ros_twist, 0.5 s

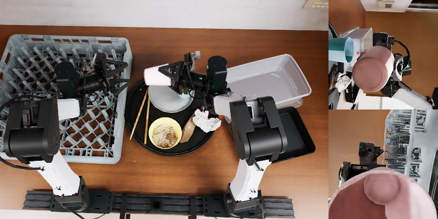R 403 -9 178, 25 96 -10, 6 -12 -99, 74. L 395 117 195, 35 -94 -1, 5 0 100, 94. Camera -47 -32 912, 40 2 -92, 3 -100 -1

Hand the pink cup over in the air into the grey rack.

right_twist: {linear: {x: -0.006, y: -0.003, z: 0.011}, angular: {x: 0.18, y: 0.10, z: -0.10}}
right_gripper: {position: 0.062}
left_twist: {linear: {x: 0.000, y: -0.027, z: -0.001}, angular: {x: 0.00, y: 0.00, z: 0.00}}
left_gripper: {position: 0.094}
